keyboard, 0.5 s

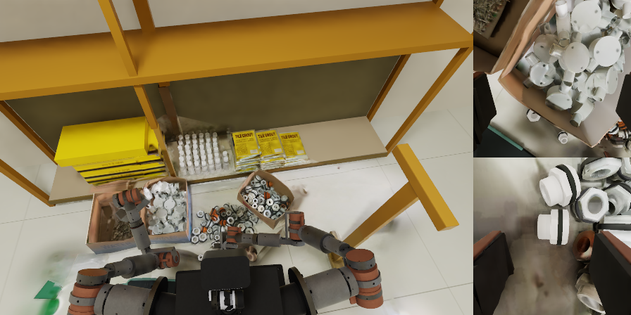R -94 1544 448, -22 93 29, -5 -30 95, 46. L -502 1283 548, -1 97 25, 71 -17 69, 72. Camera 1629, -1 83 56, 100 1 0

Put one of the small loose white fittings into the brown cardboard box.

R> d2 f23 w14 k2 e2 x1
